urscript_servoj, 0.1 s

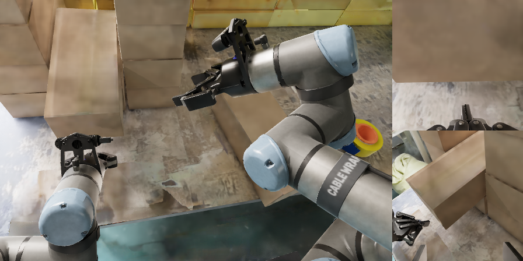R joints -65 -74 -131 -22 114 -7, 440 -122 299, 39 64 -66, 72 -66 -22, 88. L joints -102 -101 -151 27 95 -6, 431 102 91, 71 -5 -70, -8 -100 0, 0. Camera 85 7 754, 47 -24 -85, -25 -96 13
servoj([-1.1325, -1.2873, -2.2885, -0.3903, 1.9977, -0.1240]) # right
rq_move(0) # right
servoj([-1.7826, -1.7631, -2.6293, 0.4647, 1.6660, -0.0983]) # left
rq_move(255) # left

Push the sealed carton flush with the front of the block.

servoj([-1.7637, -1.7896, -2.5598, 0.4219, 1.6529, -0.0853]) # left
